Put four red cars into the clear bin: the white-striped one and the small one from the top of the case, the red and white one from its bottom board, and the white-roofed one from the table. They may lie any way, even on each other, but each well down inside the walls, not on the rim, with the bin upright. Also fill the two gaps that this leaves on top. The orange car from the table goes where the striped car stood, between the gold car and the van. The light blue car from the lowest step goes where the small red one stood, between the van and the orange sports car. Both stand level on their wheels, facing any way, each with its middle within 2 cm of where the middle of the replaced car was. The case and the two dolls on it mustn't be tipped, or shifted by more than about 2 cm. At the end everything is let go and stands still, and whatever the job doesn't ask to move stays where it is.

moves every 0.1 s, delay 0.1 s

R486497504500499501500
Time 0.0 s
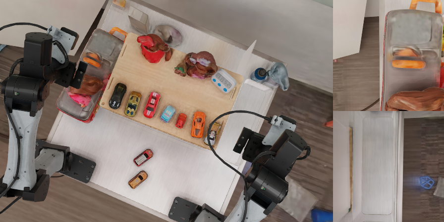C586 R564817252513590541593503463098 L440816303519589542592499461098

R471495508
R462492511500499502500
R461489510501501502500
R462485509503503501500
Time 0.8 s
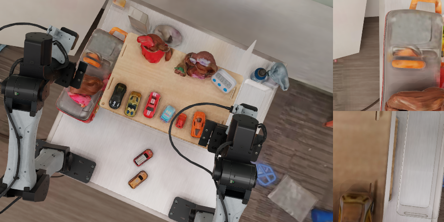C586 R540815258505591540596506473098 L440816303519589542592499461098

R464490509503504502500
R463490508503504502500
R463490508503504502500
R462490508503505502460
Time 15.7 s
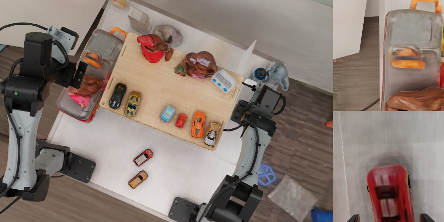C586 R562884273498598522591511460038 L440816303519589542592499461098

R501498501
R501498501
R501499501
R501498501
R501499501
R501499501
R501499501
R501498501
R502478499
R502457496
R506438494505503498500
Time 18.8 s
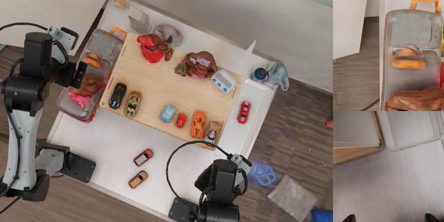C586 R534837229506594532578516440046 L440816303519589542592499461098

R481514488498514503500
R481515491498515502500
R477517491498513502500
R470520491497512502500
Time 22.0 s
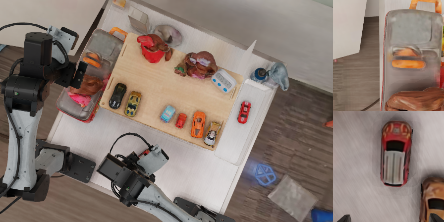C586 R480872233498598520564517425049 L440816303519589542592499461098

R505509497500502498500
R505507498
R505504499
R503502501
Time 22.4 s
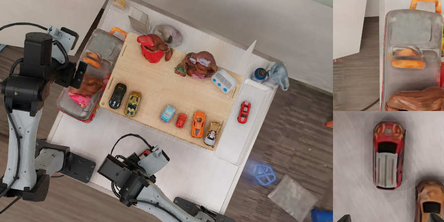C586 R481874232499598519563515424049 L440816303519589542592499461098

R502501501
R501500501
hold
hold
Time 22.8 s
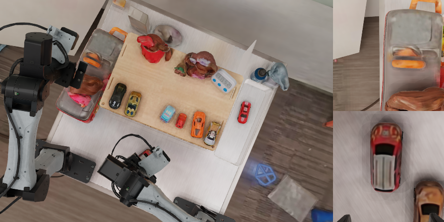C586 R481874232500598520563515423049 L440816303519589542592499461098

R501506505501501495500
R501512510502503491500
R501515514504504488500
R498512518506504488500
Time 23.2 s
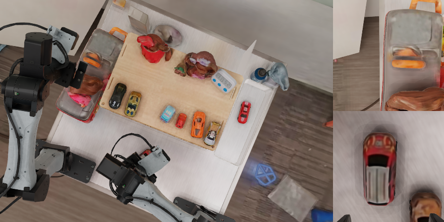C586 R483878232509598519563510423049 L440816303519589542592499461098

R496510517505504492500
R496510515503503495500
R497507511501503497500
R497506510500502498500
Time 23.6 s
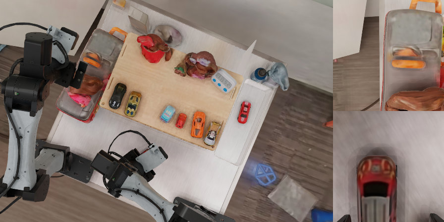C586 R485885235521596520561503421049 L440816303519589542592499461098

R496504510500502499500
R496504510
R496501511500502501500
R497501510
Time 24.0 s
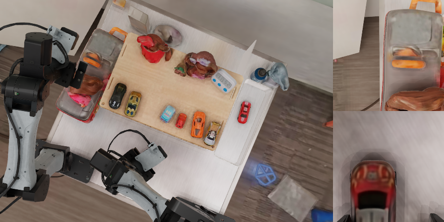C586 R485888235524595519561500421049 L440816303519589542592499461098

R498503509499502500500
R497503509
R496502509500502500500
R495500508
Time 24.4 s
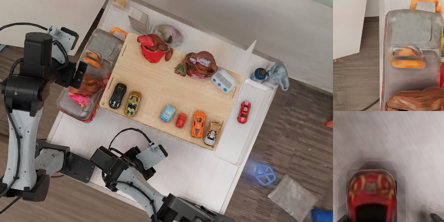C586 R486890236526595517560498420049 L440816303519589542592499461098

R495498508
R495497508
R495497508
R495497508
R495497508
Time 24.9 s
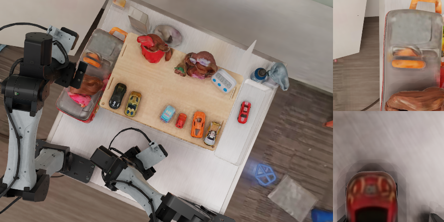C586 R486891236527595517560497420049 L440816303519589542592499461098

R496497507
R497497505
R498499502
hold
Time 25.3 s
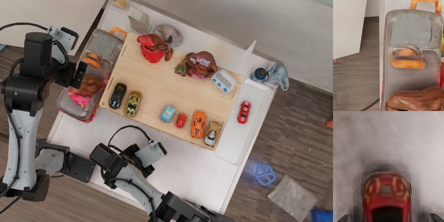C586 R485890238525595517559499419049 L440816303519589542592499461098

hold
hold
hold
R500499500499499500460
R500499500499499500460
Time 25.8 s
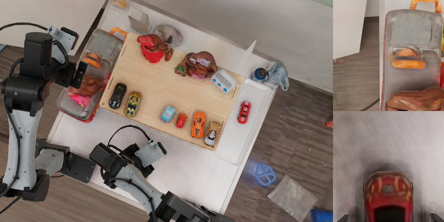C586 R485890238525595517559499419039 L440816303519589542592499461098

R500500500500499500472
R500500500500500500472
R501500499499500500472
hold
